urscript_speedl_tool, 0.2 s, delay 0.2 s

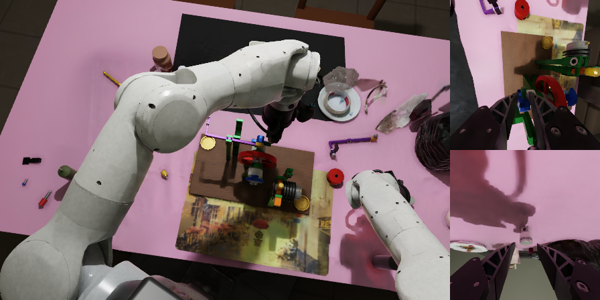R 536 898 155, 71 70 3, -4 0 100, 38. L 126 784 308, -3 97 -25, -17 -25 -95, 18. Camera 960, 0 95 33, 100 0 0

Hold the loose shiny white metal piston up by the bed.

speedl(in_tool([0.002, 0.001, 0.054, 0.03, 0.02, -0.02]), a=5) # right
rq_move(129) # right
speedl(in_tool([0.000, 0.000, 0.000, 0.00, 0.00, 0.00]), a=5) # left
rq_move(199) # left
